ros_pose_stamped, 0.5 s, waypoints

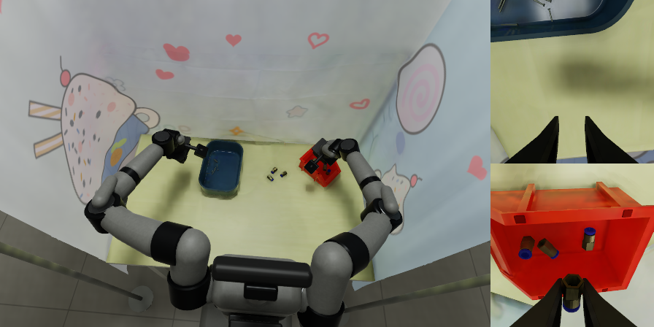R 571 -256 97, 25 -5 -97, 64 76 12, 17. L 478 309 153, 1 0 -100, -99 13 -1, 22. Camera -100 34 1182, 49 2 -87, 8 -100 2
right_pose: {position: {x: 0.5706, y: -0.2555, z: 0.0972}, orientation: {x: 0.347, y: 0.929, z: 0.019, w: 0.126}}
right_gripper: {position: 0.0173}
left_pose: {position: {x: 0.4783, y: 0.3092, z: 0.1527}, orientation: {x: -0.660, y: 0.751, z: -0.003, w: 0.001}}
left_gripper: {position: 0.0220}

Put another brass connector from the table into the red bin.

right_pose: {position: {x: 0.5768, y: -0.2579, z: 0.0332}, orientation: {x: 0.346, y: 0.930, z: 0.020, w: 0.120}}
right_gripper: {position: 0.0000}
left_pose: {position: {x: 0.4783, y: 0.3092, z: 0.1527}, orientation: {x: -0.660, y: 0.751, z: 0.000, w: 0.001}}
left_gripper: {position: 0.0212}
